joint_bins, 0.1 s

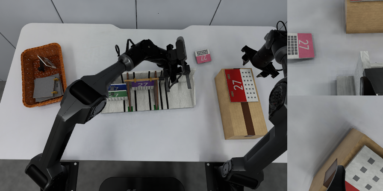R joints -18 115 -89 -8 59 37, 409 -452 140, 11 -15 -98, -78 -63 1, 65. L joints -39 139 -117 -54 44 81, 399 -165 158, 9 -77 -64, -100 -8 -4, 32. Camera -5 3 877, 37 -1 -93, 0 -100 1

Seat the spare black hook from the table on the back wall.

128 128 128 128 128 128 168 128 129 126 129 129 127 0
